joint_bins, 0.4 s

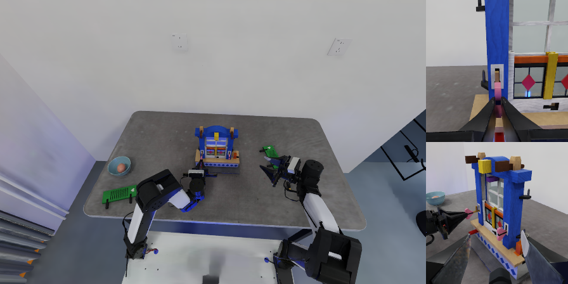R joints -13 70 37 18 -70 -15, 326 -214 243, 54 83 -13, 84 -55 -3, 49. L joints -48 118 39 82 -48 2, 390 73 124, 100 2 -1, 2 -100 0, 6. Camera -105 -5 890, 64 3 -77, 5 -100 1

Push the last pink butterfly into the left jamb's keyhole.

128 128 128 128 128 128 143 126 128 126 129 127 128 0
